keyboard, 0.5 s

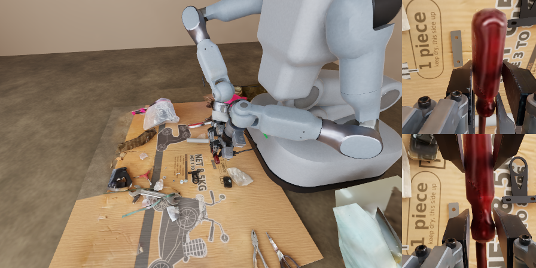R 62 678 645, -15 88 -46, -95 -25 -17, 22. L 72 671 602, -28 95 16, -95 -25 -16, 24. Camera 796, 0 66 75, 100 0 0

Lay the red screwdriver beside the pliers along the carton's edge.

R> z22 L> x15
